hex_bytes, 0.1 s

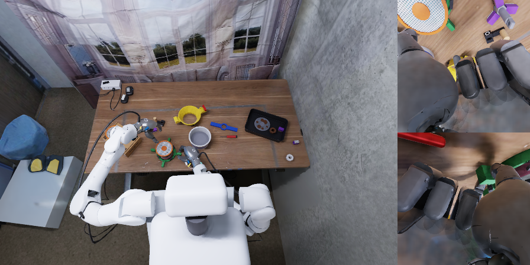R -141 1318 520, -57 81 13, -20 1 -98, 13, tips -46 -155 228, -45 -176 229, -17 -148 130, 6 -146 128, 25 -145 122. L -255 1143 562, 0 98 -17, 6 17 98, 72, tips -88 126 220, -90 211 218, -37 148 124, -17 150 123, 3 155 118. Camera 1335, -1 89 46, 100 1 0

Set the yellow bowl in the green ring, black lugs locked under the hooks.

7F78087FB800800800FFF8008008008008008008008008008008008008008008008058057F57F48037FD343800800800800800800800800800800800800800800800
